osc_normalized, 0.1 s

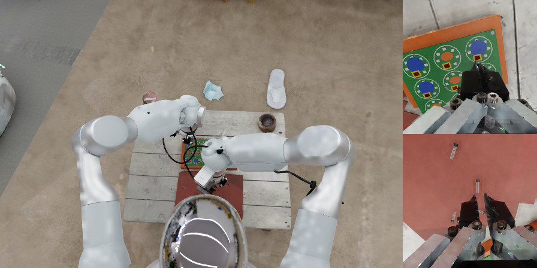R 401 -25 346, 0 1 -100, 58 81 0, 9. L 577 74 359, 8 -2 -100, 97 -23 8, 3. Camera -29 -4 1602, 46 3 -89, 5 -100 -1

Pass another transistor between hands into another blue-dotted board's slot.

[-0.003, -0.010, -0.018, -0.005, 0.001, 0.002, 0.79, 0.002, 0.003, -0.001, 0.000, 0.000, 0.000, 1.00]
